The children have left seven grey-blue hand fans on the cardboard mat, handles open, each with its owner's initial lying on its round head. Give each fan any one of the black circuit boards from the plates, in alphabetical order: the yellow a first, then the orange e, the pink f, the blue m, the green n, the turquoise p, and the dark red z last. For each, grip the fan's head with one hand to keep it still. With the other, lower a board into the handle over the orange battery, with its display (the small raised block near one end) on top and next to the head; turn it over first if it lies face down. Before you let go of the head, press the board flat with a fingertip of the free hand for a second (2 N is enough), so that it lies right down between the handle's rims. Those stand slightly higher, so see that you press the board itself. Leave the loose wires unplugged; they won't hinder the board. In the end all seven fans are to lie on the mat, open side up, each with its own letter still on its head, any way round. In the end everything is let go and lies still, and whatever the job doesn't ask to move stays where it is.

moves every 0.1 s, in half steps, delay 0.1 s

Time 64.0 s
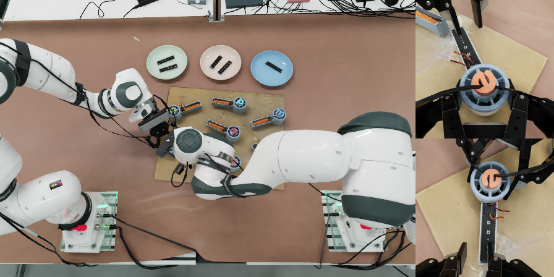C570 R474742317485598509554500584032e580616282 L458748331542562434415500447059e367615330

R492524502 L500514500
R492528502 L500514500
R490530502 L500514500
R490530502 L500514500
R488528502 L500514500
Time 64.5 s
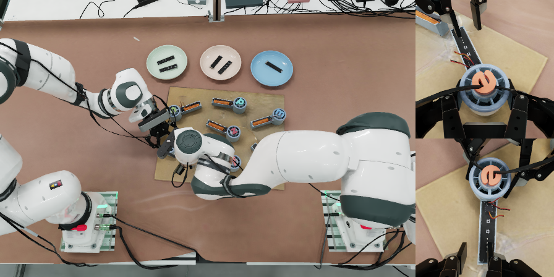C570 R475745317486599509554500584032e580616282 L458748331542562434415500447059e367615330

R486524502 L500514500
R484520502 L500514500
R484518502 L500514500
R484516502 L500514500
R484516502 L500514500
R484516502 L500514500
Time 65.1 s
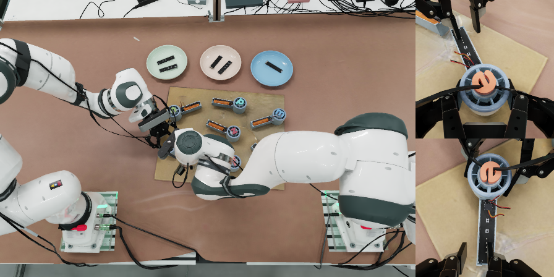C570 R475746317486599509555500584032e579617282 L458748331542562434415501447059e367615330

R484514502 L500514500
R486512500 L502512500
R488512500 L502512500
R492512502 L502512500
R496512502 L502512500
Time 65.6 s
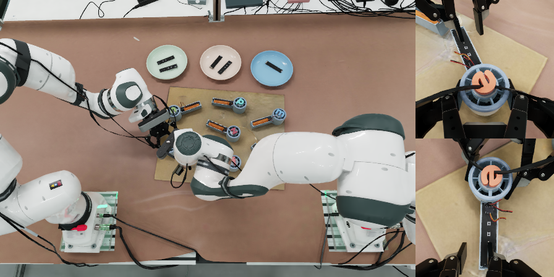C570 R474746317485598510556500583032e578618282 L458748331542562434415501447059e367615330

R498510502 L502512500
R500510502 L502512500
R500510502 L502512500
R500510502 L502512500
R502510502 L502512500
R502510502 L502512500
R502510502 L502512500
R502510502 L502512500
R502510502 L502512500
R502510502 L502512500
R502510502 L502512500
R502510502 L502512500
R502500502 L502512500
R502492502 L502512500
R504470502 L502510500
R506448502 L502508500
R528428503496486502500 L502504500
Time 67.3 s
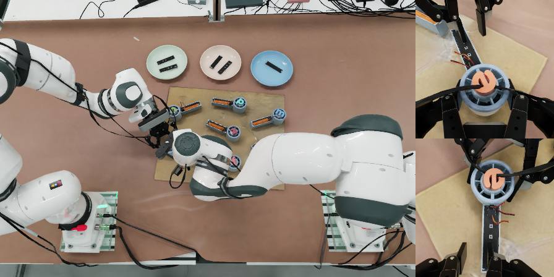C570 R472745317484598510556500583032e579617282 L458748331542562434415501447059e367615330

R554410505494472504500 L502498500
R602416507490446512540 L502498500498500500529
R610432501488448512540 L502498500498500500529
R632444497486440518540 L502500500498500500529
R624454493490448516540 L502498500498500500523
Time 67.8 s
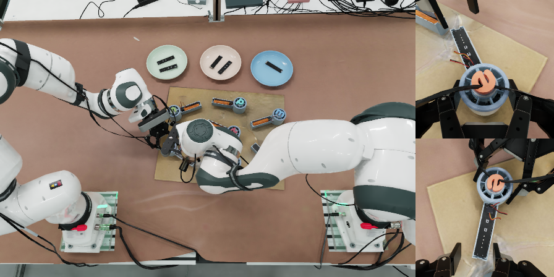C570 R481737319476597499530508595066e589609287 L457749331542562434416500446084e367615330

R624462487491442522529 L506492500500502500509
R622466489497442524516 L508490502
R622470489497440526500 L508488502
R628470493501440528500 L508488502
R624470495503442528500 L508462504
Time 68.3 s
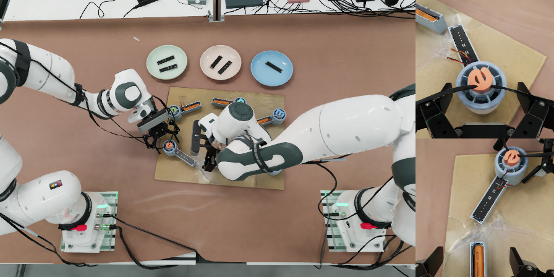C570 R497736319465592484497516599088e601601293 L457749331542563434416500446088e367614330

R618468495507444530500 L508462502
R620470495507444530500 L504440504
R610470491507448528500 L502448500
R608470487507448530500 L498422516496496506500
R608468487507448534500 L495398530496492510500
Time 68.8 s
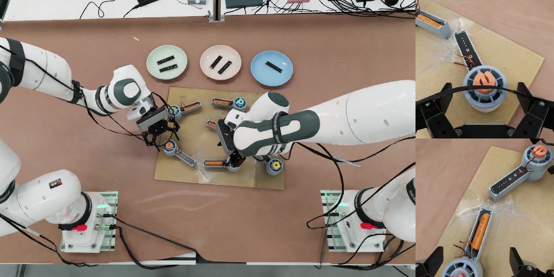C570 R515736321454584472460509591088e611596296 L457742333542564435415501447088e368609324

R592478484507458530500 L492386576497482526500
R576488486507468524500 L489384620501474540500
R550492483506480514500 L492402662505462552500
R533494481504486510500 L497420686507456556500
R521488481502492506500 L495450694508452558460
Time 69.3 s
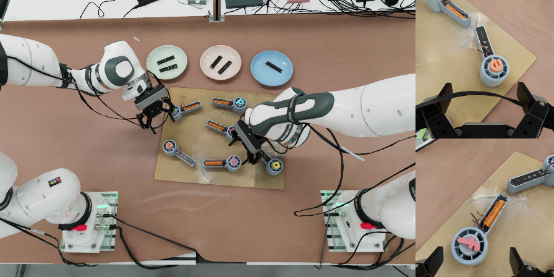C570 R524738321450580467447502585088e616595296 L454727354537575445428485432088e372603317

R516484482502494506500 L497472696506448558460
R516484484502494504500 L499488696507444554460
R516484484502494504500 L501498696507442550475
R516484484502494504500 L503508698507438546492
R516484484502494504500 L501516700507436542500
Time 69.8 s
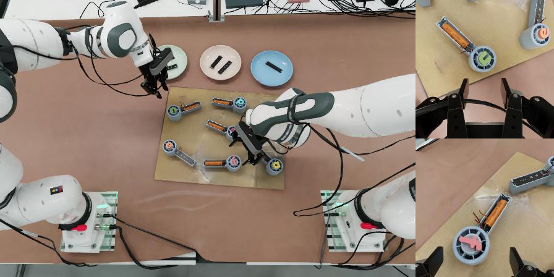C570 R524738320450580467446501584088e616595296 L451721390523592468465477409046e380605320

R516484486500496504500 L499524704509432540500
R514482492 L499528706511432538500
R510484498 L497546704513430536500
R506488500 L497564702515430534500
R502494500 L495598684515436528500
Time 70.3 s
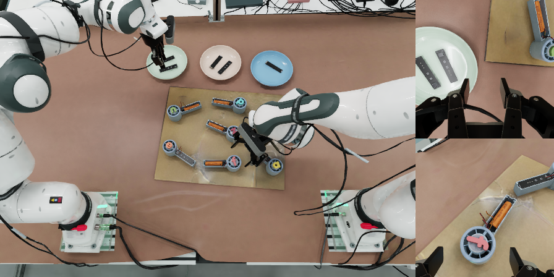C570 R526735319449579466445500583088e618594294 L449722430509599490515489402046e390621334

L494628670515440526500
R498504500 L494644636511452520500
R496506500 L495646610510460516500
R496506500 L498624578506472510500
R496506500 L497600554504480508500
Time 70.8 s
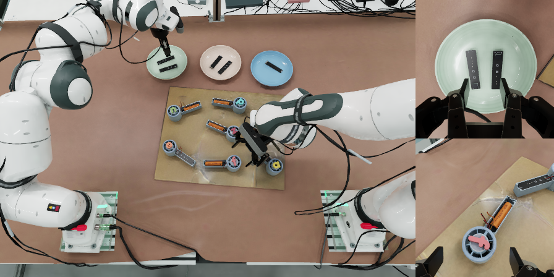C570 R526735319449579466445500583088e618593293 L448739449502600499537498407046e398638343

R496506502 L495570536502486508500
R496506502 L491548524502490508500
R496506502 L492536516502492508500
R496506502 L490532510500492508500
R496504502 L490534508500492508500
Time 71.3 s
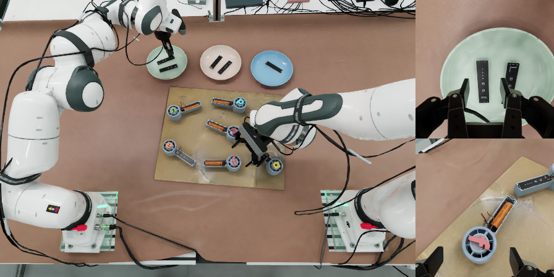C570 R526735318449579466445500583088e618593293 L449743453502600501540500408046e400647346

R496502502 L490536506498492508500
R496500504 L492534506498494506500
R494498504 L496524506
R494498504 L498510508
R496500504 L498496508
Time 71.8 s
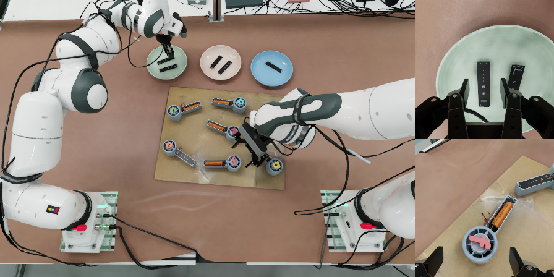C570 R526735318449579466445500583088e618593293 L448749453499600500542500409046e401650346

L498488506
L498488502
L500492498
L500498494
L500500494
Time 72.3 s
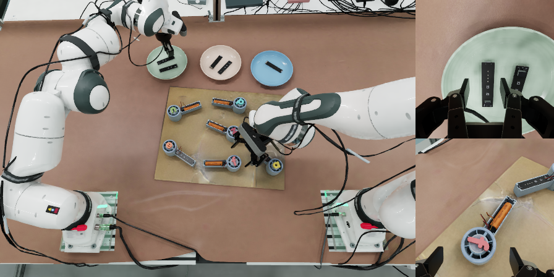C570 R526736319449579465445501583088e618594294 L448748454499600500543501410046e401652346

L500500494
L498500494
L498500494
L498500494
L498500494
L498500494
L498498496
L498498498
L498496500
L498496500
hold
